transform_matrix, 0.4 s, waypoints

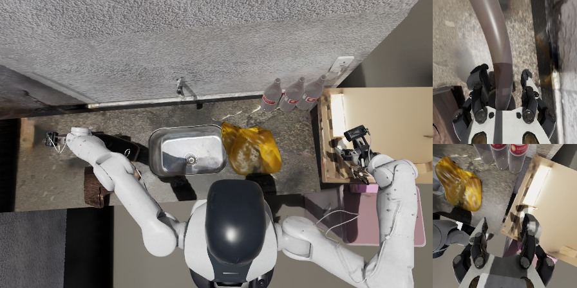R 347 -458 302, 53 27 -80, 40 -92 -5, 74. L 421 795 116, 21 62 -76, 98 -9 19, 63. Camera 154 -5 1357, 18 6 -98, 2 -100 -6
right matrix: 0.746 0.399 0.533 0.347 0.295 -0.916 0.272 -0.458 0.597 -0.046 -0.801 0.302; gripper: 0.074
left matrix: -0.051 0.977 0.207 0.421 0.783 -0.089 0.615 0.795 0.620 0.194 -0.761 0.116; gripper: 0.063

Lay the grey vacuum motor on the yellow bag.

right gripper: 0.075
left matrix: -0.052 0.977 0.208 0.423 0.781 -0.090 0.618 0.803 0.623 0.194 -0.758 0.108; gripper: 0.062
